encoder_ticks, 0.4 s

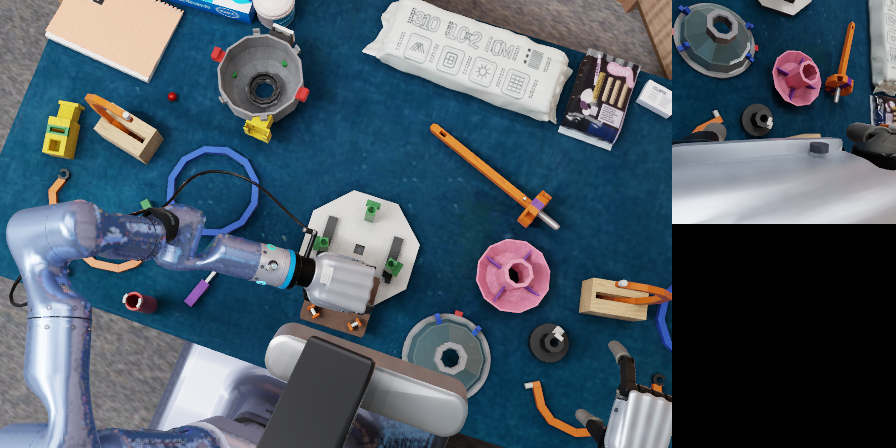R joints 1 -55 2 -107 -92 89 3, 308 -385 234, 39 51 -76, 89 2 46, 99, tips -22 47 137, -29 165 135, -29 84 76, -47 87 73, -63 88 64. L joints -69 -84 2 -83 114 42 -2, 304 4 81, -27 -2 -96, 6 -100 0, 31, tips 32 82 134, 38 132 132, 36 85 76, 53 87 71, 71 91 66. Camera 214 -22 1363, 16 6 -99, 35 -94 0
2060,1422,2067,833,1001,3065,2081,99,-22,47,137,-29,165,135,-29,84,76,-47,87,73,-63,88,64,1258,1095,2066,1098,3343,2524,2020,31,32,82,134,38,132,132,36,85,76,53,87,71,71,91,66

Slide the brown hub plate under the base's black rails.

2060,1422,2067,833,1001,3065,2081,99,-22,47,137,-29,165,135,-29,84,76,-47,87,73,-63,88,64,1269,1026,2081,1186,3358,2550,2018,0,32,82,134,38,132,132,36,85,76,53,87,71,71,91,66
